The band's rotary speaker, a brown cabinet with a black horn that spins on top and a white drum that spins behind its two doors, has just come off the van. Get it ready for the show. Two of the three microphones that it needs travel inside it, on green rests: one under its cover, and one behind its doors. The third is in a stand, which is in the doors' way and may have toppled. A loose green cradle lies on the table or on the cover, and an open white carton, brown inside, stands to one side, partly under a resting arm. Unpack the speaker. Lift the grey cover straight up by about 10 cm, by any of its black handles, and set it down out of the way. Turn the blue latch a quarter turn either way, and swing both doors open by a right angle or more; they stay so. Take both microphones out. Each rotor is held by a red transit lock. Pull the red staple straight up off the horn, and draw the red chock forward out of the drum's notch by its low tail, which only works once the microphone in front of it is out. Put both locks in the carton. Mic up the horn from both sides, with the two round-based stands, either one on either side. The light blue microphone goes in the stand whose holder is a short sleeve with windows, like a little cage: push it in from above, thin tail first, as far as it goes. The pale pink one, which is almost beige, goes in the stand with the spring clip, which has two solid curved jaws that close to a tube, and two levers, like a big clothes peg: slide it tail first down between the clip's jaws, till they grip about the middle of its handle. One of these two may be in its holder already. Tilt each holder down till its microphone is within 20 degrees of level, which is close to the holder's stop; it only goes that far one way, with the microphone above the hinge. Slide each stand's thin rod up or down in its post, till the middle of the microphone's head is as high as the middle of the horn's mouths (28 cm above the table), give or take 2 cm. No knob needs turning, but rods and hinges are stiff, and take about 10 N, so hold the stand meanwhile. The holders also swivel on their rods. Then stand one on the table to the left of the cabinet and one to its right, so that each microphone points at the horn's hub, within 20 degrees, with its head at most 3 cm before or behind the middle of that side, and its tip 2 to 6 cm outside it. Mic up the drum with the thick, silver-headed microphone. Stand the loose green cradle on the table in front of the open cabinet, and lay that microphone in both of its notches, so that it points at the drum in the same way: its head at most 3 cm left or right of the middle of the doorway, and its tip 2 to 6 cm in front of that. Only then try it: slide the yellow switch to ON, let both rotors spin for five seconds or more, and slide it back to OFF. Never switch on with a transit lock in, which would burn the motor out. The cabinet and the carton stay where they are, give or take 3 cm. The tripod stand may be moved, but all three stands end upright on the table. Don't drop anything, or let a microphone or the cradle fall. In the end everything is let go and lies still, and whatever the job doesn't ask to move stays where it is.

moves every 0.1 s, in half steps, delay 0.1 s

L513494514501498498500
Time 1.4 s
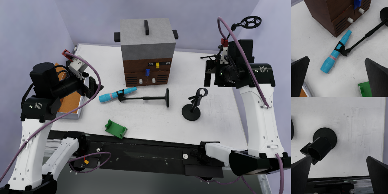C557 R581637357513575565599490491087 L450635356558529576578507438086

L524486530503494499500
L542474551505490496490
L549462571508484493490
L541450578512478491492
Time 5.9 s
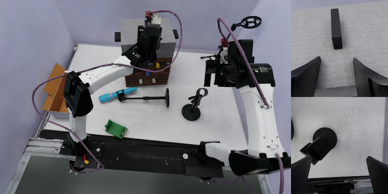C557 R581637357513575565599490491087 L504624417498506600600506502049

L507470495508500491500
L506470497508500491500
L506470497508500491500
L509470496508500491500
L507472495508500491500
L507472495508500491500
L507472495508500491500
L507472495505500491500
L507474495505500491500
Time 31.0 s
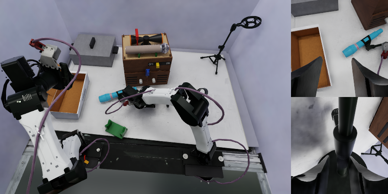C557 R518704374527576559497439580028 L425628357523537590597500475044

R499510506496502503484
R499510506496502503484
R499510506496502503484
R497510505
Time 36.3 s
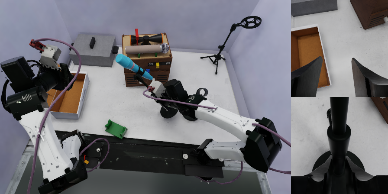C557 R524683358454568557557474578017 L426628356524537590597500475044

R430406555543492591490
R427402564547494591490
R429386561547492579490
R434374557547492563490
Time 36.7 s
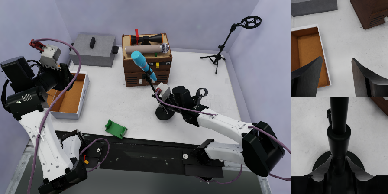C557 R523688359443556560564485575017 L426628356524537590597500475044

R441364547544490552490
R448366539542490544490
R450390548543494554490
R450410557543496566490
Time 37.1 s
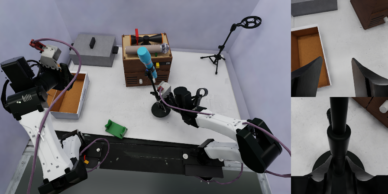C557 R520687362436545563567490574017 L426628356524537590597500475044

R452442556538498563490
R458456545535496556490
R461436533535494547490
R471454516526492535490
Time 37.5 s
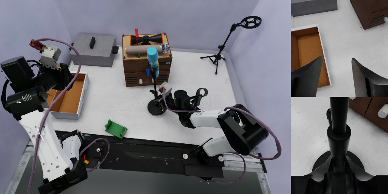C557 R517691368433531568570497571017 L426628356524537590597500475044

R479470504518492524490
R480474503514490520490
R484486500512490516490
R486496497509492512490
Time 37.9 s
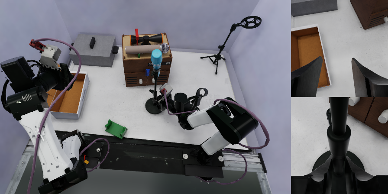C557 R516692369432524569571498571017 L426628356524537590597500475044

R489498496508492511490
R490504494504492509490
R495510493501492507490
R494514490500492504490
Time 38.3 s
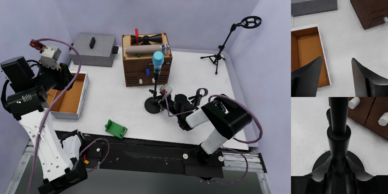C557 R515693370431520569570498571017 L426628356524537590597500475044

R495518488498492503490
R497524485495492502490
R498528483492492498490
R499532481490492497490
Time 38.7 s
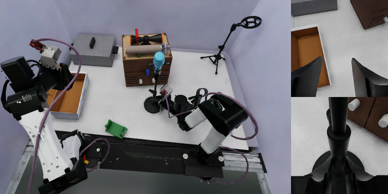C557 R514693370430517570570498571017 L426628356524537590597500475044

R499532481490492497490
R501532482490492497490
R501530482490492497490
R501532482489492496490
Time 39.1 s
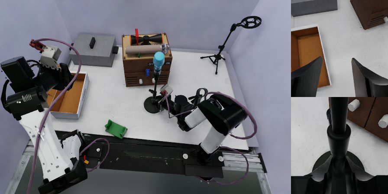C557 R514693370430516570570498571017 L426628356524537590597500475044

R500532479489492496490
R500532479489492496490
R500532479489492496490
R502532480489492496490
R501532482489492496490
R501530482489492496490
R501532482489492496490
R501530482489494496490
R501530482489494496490
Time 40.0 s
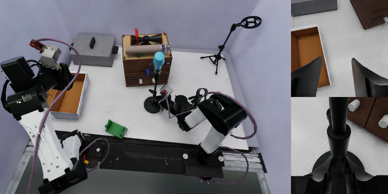C557 R514693370430516569570498571017 L426628356524537590597500475044

R501532482489494496490
R501532482489494496490
R501530482489494496490
R501530482489494496490
R501530482489494496490
R501530482489494496490
R501532482489494496490
R501530482489494496490
R501530482489494496490
R503530483489494496490
R503530483489496496490
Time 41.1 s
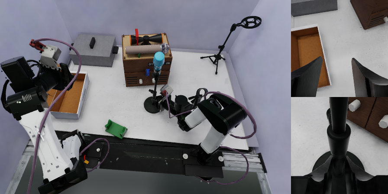C557 R514693370430516569570498572017 L426628356524537590597500475044

R500516491492498498509 L519514504500506500500
R499502502496502500500 L536528506503512499500
R501502503496502500515 L555546508504518497500
R501504503496502500514 L561560514503518495500
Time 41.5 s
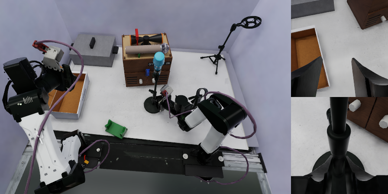C557 R514693370429516569570498572017 L428628356526536589596501472044

R500496504497502501511 L558560519503514495500
R498482508504502505516 L557556525506512494507
R497476510506502506516 L556554527507510495507
R496470511509502508511 L557552530510508494506
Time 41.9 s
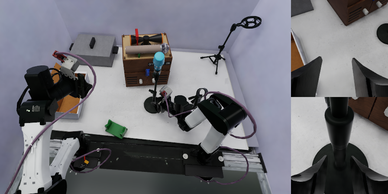C557 R515697369430523568570500572040 L442640355543536583589498455048

R495468513509502508500 L539536529510502494500
R495466513509502508500 L541534530510504494500
R495468513509502508500 L545534530513506493500
R495466513511502509500 L560546527511512492500
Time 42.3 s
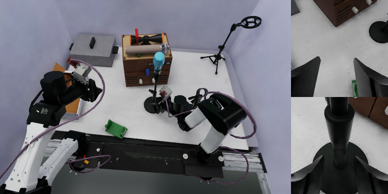C557 R515698369430524568570500572046 L450648357550534580585497448051

R494464515511502509500 L553538521510510494500
R503462506511502509500 L551532524511508492506
R513460498511502509500 L554532526514510492506
R520458488511502509500 L569548525512516491505
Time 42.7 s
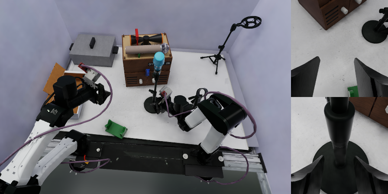C557 R516698368430525567570501572046 L459655358558531575580497440054

R513448493515500511500 L556542523508512493500
R515432490518500513500 L559538522509512492500
R519428483519500511500 L563532522512514491500
R527426472520500509500 L576542520513518489500
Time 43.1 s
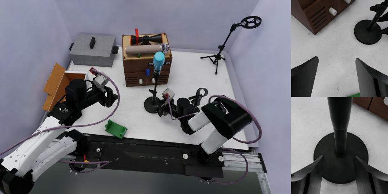C557 R519698365431525568570501571046 L466662359565530570574497433057

R520432481518500508500 L560536516509514492500
R507422488522502506510 L560534516510514490506
R496414491522504501510 L566526514514516487506
R493400487526506499507 L578536512515522486505
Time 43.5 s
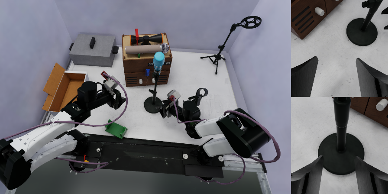C557 R523691360431520569570500571048 L475671361571530564568496427058

R493410492525506500500 L565526507514518487500
R495412502524510498508 L566528505514520487500
R493410508525512496508 L570522503515522486500
R487384507530512496506 L583522503519526483500
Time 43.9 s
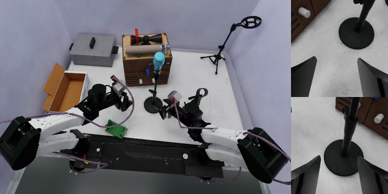C557 R522682355430516570570493571059 L485680363577528557561496421063

R489378512531510502500 L567520499515522486500
R494372515533510503507 L564520497515522486506
R498378515531510502507 L568506497519524483506
R497366510534508501505 L579518499519528483500
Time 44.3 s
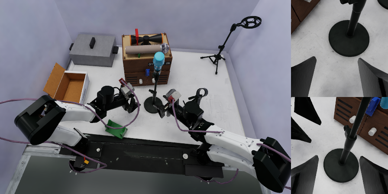C557 R520672354432512572570485570066 L495688365583526550553496415066

R497376510531506506500 L562508496517522487500
R503368511531502506505 L556484502520520484500
R508368514529500505505 L553464504524516482500
R510352515532496504500 L557476505520518484500
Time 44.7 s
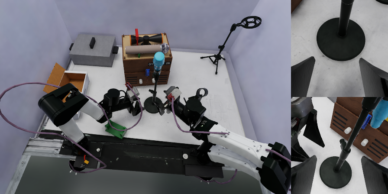C557 R519663354432508573570479568070 L501696364587526543546494411068

R508366511530494508500 L543488497515514490500
R510370510530488508500 L529486493512510491500
R513374510528482504500 L519476495512508491500
R518358513530478503500 L516476495511506492500
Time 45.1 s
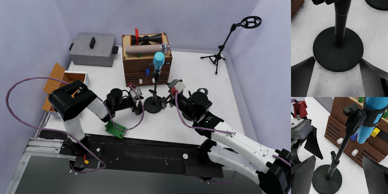C557 R521651357431504572569474568073 L506696365590520540541496409068

R509368505530480508500 L513484493509506496500
R503380499529474505500 L513486493508504498500
R503400499524474502500 L512486495508504498500
R506396501524474502500 L512488495506504497500
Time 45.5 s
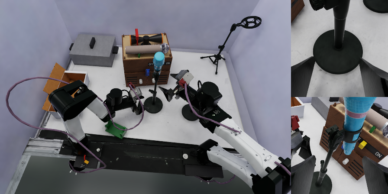C557 R524640360426499567564470571073 L506695365590518539540497409068

R510392503525478505500 L512488495506504497500
R502400492525476505500 L512488495506504497500
R499410490523480504500 L512488495506504497500
R499418490523482504500 L512488495506504497500
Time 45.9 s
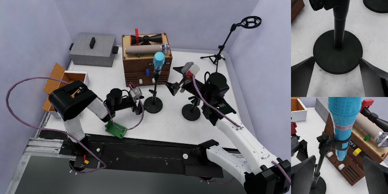C557 R527633363421497561559469575073 L506695365590518539540497408068

R502420492523486504500 L510488494506504497500
R505422496523488504500 L507490495506504497500
R505420496523490504500 L504496497
R505418496523492504500
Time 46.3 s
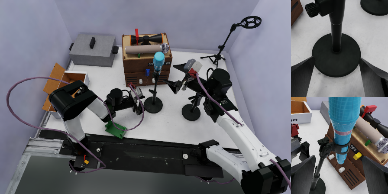C557 R527631363418497556554468578073 L508694365591516538539498408068

R503422495522492506500
R501430494520494505500
R501438494519496504500
R501438494520498505500
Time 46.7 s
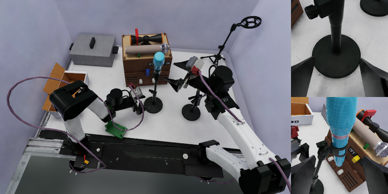C557 R527628364416496553551467579073 L508693365591515538538499408068

R503436495520500505500
R503438495520500505500
R503436495520500505500
R503438495519500506500
R503436495519502506500
R505436496519502506500
R505436496519502506500
R505436496520500505500
R503438495520500505500
R503436495520500505500
R505436496519502506500
R503436495519502506500
R503436495519502506500
R503436495520500505500
R505438496520500505500
R505438496519500506500
R503438495519502506500
R505436496519502506500
R503436495519502506500
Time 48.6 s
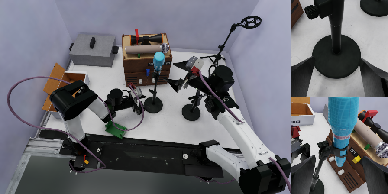C557 R527628363415496552551467580073 L508693365591515538538500408068

R505438496520500505500
R503436495520500505500
R503436495520500505500
R503436495519502506500 L515502506
R505436496519502506500 L530504512500502500500
R505438496519502506500 L541504521
R505438496519502506500 L545494530504502497500
R503438495520500505500 L537490528
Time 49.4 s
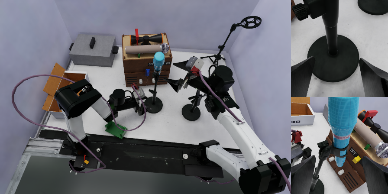C557 R527628363415496552551467580073 L511695364592517535536499407068

R503438495520500505500 L530492524
R503438495520500505500 L526494519502500497500
R503438495519502506500 L523496520
R503438495519502506500 L522494522
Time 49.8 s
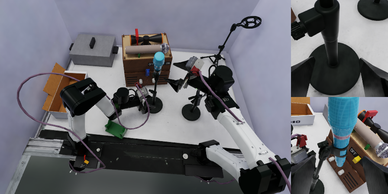C557 R527628363415496552551467580073 L516695367593515534534499406068

R503442495518502505500 L523488520
R503448495516500504500 L523484520505500496500
R505448496516500504500 L520486518
R503450495516500504500 L513490517
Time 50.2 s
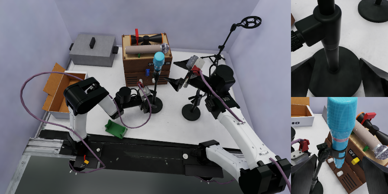C557 R527626363415495552551466579073 L518696368593515533534500406068

R503454495516500504500 L508490514
R503456495516502504500 L508490511
R502456497514502503500 L508488511
R503456495514502503500 L508488511501498498460
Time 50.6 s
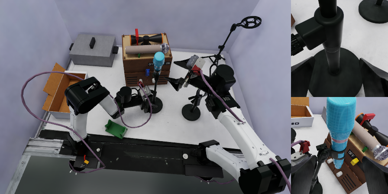C557 R527626363415495552551466579073 L519696369593515533534500406068

R503456495514500503500 L508488511501498498460
R505456496516500504500 L508488511501498498460
R503456495514500503500 L508488511501498498470
R503456495514500503500 L508488511501498498474
